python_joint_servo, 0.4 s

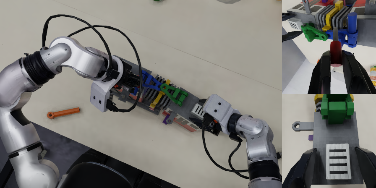R joints -95 -74 108 12 72 -7 55, 315 -115 137, 10 76 -64, 99 -13 0, 51. L joints -104 67 -73 8 5 -58 -54, 301 57 224, 24 -46 -86, 24 88 -40, 15. Camera 105 -42 946, 23 10 -97, 40 -92 0
right.servo_j([-1.665, -1.298, 1.884, 0.202, 1.256, -0.114, 0.953])
right.gripper.move(0.051)
left.servo_j([-1.813, 1.171, -1.280, 0.139, 0.092, -1.006, -0.946])
left.gripper.move(0.015)

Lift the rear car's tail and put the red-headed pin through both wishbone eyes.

right.servo_j([-1.665, -1.297, 1.884, 0.203, 1.256, -0.114, 0.953])
right.gripper.move(0.052)
left.servo_j([-1.998, 0.847, -1.261, 0.296, 0.358, -1.131, -1.026])
left.gripper.move(0.000)
